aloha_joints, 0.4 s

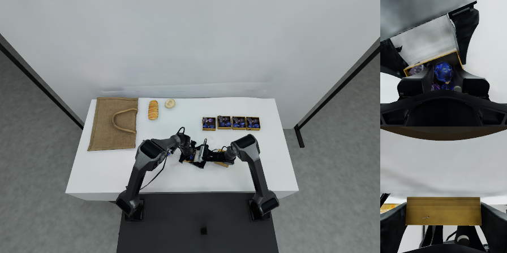R joints 21 140 -50 -52 -58 4, 299 9 21, 23 85 -48, -97 26 0, 85. L joints -38 130 -76 -13 38 -82, 294 31 20, -5 -16 -99, -81 58 -6, 33. Camera -116 29 1141, 48 0 -88, 0 -100 0
[-0.668, 2.273, -1.321, -0.228, 0.672, -1.430, 0.33, 0.363, 2.449, -0.871, -0.901, -1.016, 0.076, 0.85]

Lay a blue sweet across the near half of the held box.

[-0.607, 2.025, -1.278, -0.123, 0.885, -1.385, 0.33, 0.363, 2.449, -0.871, -0.901, -1.016, 0.076, 0.83]
